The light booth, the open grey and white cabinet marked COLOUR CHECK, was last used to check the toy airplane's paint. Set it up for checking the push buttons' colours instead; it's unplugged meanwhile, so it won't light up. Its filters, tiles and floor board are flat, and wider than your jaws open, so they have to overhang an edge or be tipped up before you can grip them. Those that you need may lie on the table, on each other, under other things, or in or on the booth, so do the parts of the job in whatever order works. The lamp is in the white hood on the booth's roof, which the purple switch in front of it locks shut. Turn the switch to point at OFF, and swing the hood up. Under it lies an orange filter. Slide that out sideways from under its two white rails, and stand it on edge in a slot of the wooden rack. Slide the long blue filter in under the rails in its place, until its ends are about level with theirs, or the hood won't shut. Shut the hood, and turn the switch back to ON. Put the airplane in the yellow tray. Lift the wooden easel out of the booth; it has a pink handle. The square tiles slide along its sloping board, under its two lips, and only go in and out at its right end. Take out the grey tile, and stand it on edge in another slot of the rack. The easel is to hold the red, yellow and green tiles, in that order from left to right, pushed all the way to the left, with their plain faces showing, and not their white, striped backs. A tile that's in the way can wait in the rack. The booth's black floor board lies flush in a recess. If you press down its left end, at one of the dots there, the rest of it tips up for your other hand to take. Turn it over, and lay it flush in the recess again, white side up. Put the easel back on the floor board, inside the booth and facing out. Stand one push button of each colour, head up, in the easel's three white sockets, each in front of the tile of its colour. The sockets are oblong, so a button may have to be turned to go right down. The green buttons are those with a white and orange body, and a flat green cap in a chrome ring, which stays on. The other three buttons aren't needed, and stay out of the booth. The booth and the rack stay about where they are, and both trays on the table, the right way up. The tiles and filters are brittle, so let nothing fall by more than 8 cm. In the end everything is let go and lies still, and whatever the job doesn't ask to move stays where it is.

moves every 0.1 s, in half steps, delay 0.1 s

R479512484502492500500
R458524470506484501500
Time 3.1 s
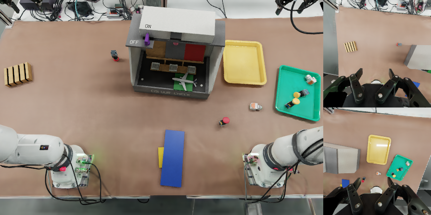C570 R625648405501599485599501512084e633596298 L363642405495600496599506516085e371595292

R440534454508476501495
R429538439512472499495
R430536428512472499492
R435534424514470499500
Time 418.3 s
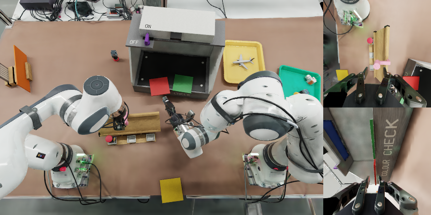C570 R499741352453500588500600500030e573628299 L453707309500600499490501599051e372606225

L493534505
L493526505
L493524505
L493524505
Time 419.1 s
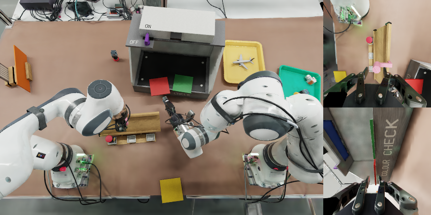C570 R499741352453500588500600500030e573628299 L453713309500600499490501599051e374605227

L491512505
L493510505
L493508505
L494508503
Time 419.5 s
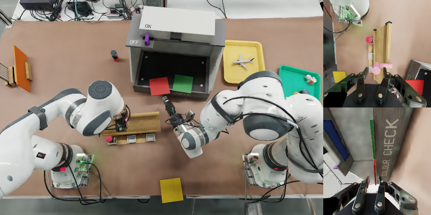C570 R499741352453500588500600500030e573628299 L453714309500600499489501599051e374604228

L494506501
hold
hold
hold
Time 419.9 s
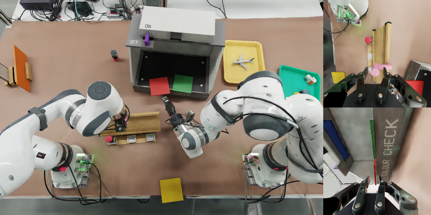C570 R499741352453500588500600500030e573628299 L452715310500600500490500599051e374604228

hold
hold
hold
hold
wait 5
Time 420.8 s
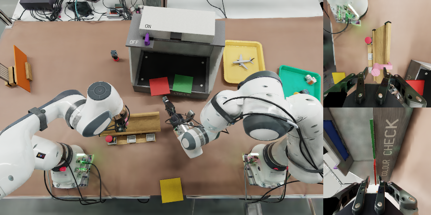C570 R499741352453500588500600500030e573628299 L453715309500600500491500600051e374604228

L500496502500500500460
L500496502500500500460
L498496502500500500460
L498498502500500500465
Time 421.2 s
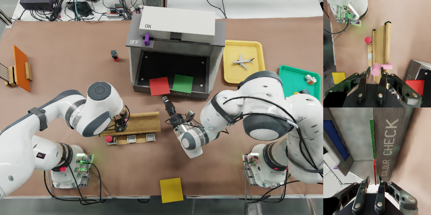C570 R499741352453500588500600500030e573628299 L453715309500600500491500600026e374605228

L498498502500500500474
L498498500500500500474
L498498500500500500474
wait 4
L500504500
L500510500
L500516500
L500522500
L500522500
L500522500
L500522500
L500522500
L500522500
L500522500
L500522500
L500522500
L500522500
L500522500
L500522500
L500522500
L500522500
L500522500
R490500517 L500522500
R481502534 L500522500
R473502550 L500522500
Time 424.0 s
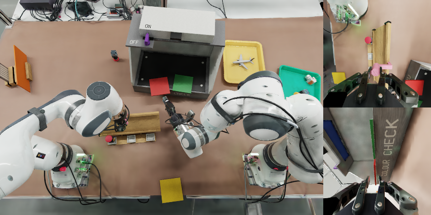C570 R499741354453500588500600500030e573628299 L452715310501600500490500600026e374605228

R469502553 L500522500
R470504545 L500522500
R473506538 L500522500
R475508532 L500522500
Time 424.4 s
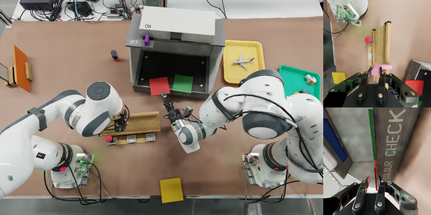C570 R496740360454500589499600499030e573628300 L452715310501600500490500600026e374605228

R476510526 L500522500
R478512520 L500522500
R480514520 L500522500
R480516520 L500522500
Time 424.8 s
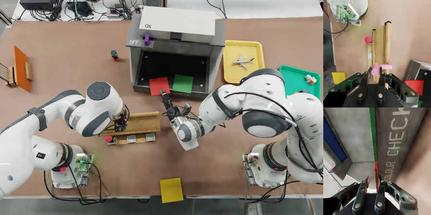C570 R495739362454500589499600499030e574628301 L452715310501600500490500600026e374605228

R480516522 L500522500
R478516524 L500522500
R480518520 L500522500
R482518517 L500522500
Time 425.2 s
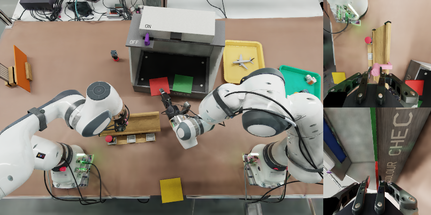C570 R494738364454500589499600499030e574628302 L452715310501600500490500600026e374605228

R485520511 L500522500
R487520509 L500522500
R487522509 L500522500
R487522509 L500522500
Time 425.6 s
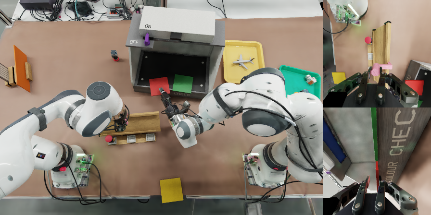C570 R493738364454500589499600499030e574629302 L452715310501600500490500600026e374605228

R489520509 L500522500
R491516507 L500522500
R494508503 L500522500
L500522500
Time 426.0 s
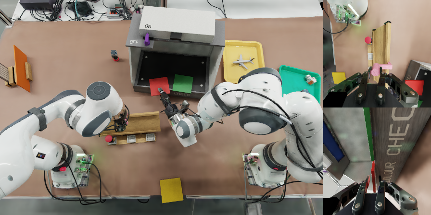C570 R492742366453501588501600500030e573631304 L452715310501600500490500600026e374605228

R498494496 L500522500
R501492494 L500522500
R503492494 L500522500
R503492494 L500522500
R504492496 L500522500
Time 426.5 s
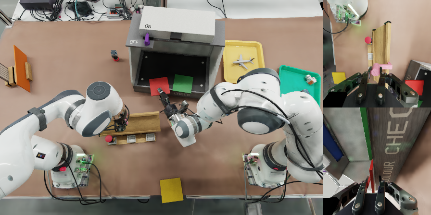C570 R491742366453500588501600500030e573632304 L452715310501600500490500600026e374605228

R504494498 L500522500
R506494499 L500522500
R506496499 L500522500
R506496499 L500522500
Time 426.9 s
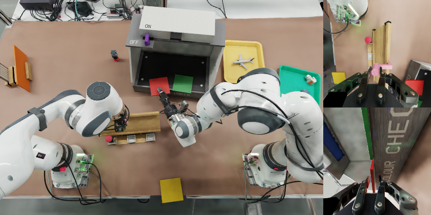C570 R491741366453500588500600500030e573631304 L452715310501600500490500600026e374605228

R506496499 L500522500
R506496499498500500470 L500522500
R504496498498500500470 L500522500
R504496498498500500471 L500522500
R502496500498500500487 L500522500
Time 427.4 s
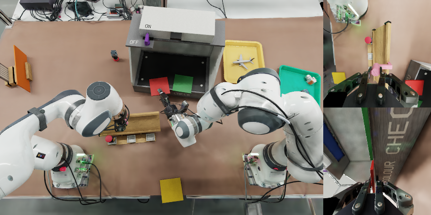C570 R492740365453499588500600501007e573631304 L452715310501600500490500600026e374605228

R504504498496500500493 L500522500
R502504500498500500493 L500522500
R500500502498502502493 L500522500
L500522500
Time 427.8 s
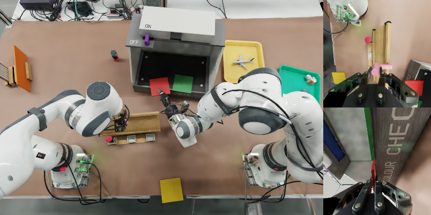C570 R492741365452500588501600500007e573631304 L452715310501600500490500600026e374605228

L500522500
L500522500
L500522500
L500522500
L500522500
L500522500
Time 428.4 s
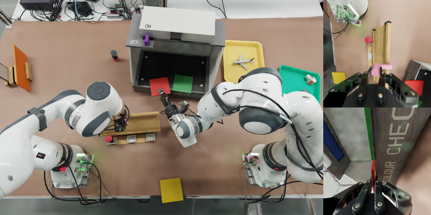C570 R492741365453500588500600500007e573630304 L452715310501600500490500600026e374605228

L500522500
L500522500
L500522500
L500522500
L500522500
L500522500
L500522500
L500522500
L500522500
L500522500
R498482496 L500522500
R501460492 L500522500
R507434485 L500522500
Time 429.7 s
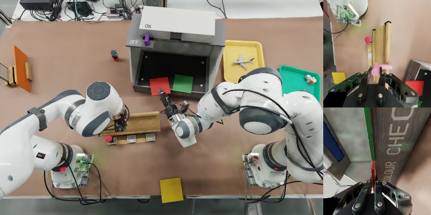C570 R492740365453500589499600499007e574629303 L452715310501600500490500600026e374605228

R512410477 L500522500
R529404464498502498493 L500522500
R544402456494504499493 L500522500
R563422443488512503493 L500522500
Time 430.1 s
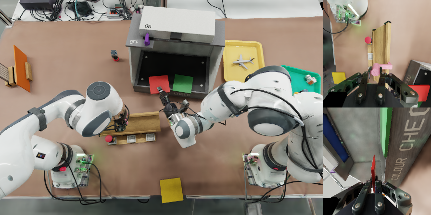C570 R493727362457501590495600496007e579621299 L452715310501600500490500600026e374605228

R578440437483520509493 L500522500
R584456433479524514493 L500522500
R586466433476528520493 L500522500
R579470443476526520493 L500522500
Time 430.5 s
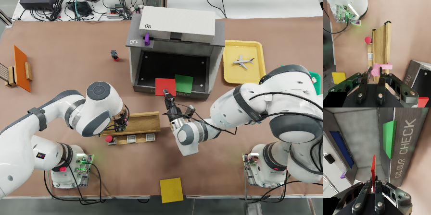C570 R504722352471510595486598486007e586612294 L452715310501600500490500600026e374605228

R571470452478524520493 L500522500
R566468458478526520493 L500522500
R568466460476528522493 L500522500
R566464460476530524493 L500522500
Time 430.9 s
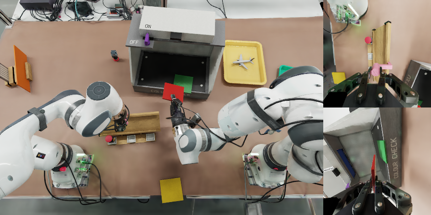C570 R513720345485520597472593476007e591607289 L452715310501600500490500600026e374605228

R566462462474532526493 L500522500
R563462467474532526493 L500522500
R561462471474532526493 L500522500
R554464479476530524493 L500522500
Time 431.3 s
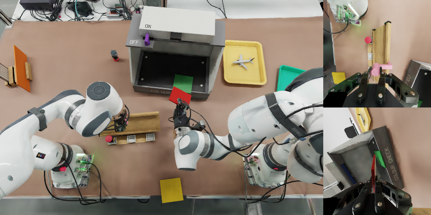C570 R521716338500534594455584469007e598602284 L452715310501600500490500600026e374605228

R548466482480526522493 L500522500
R546468484480528522493 L500522500
R548470484478530524493 L500522500
R543472488478528522493 L500522500
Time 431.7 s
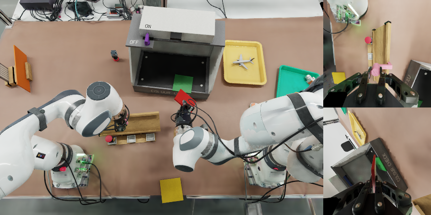C570 R526713334510547588441574467007e606598280 L452715310501600500490500600026e374605228

R537470491480526522493 L500522500
R537468491478528522493 L500522500
R539470491478530522493 L500522500
R535468493478530522493 L500522500
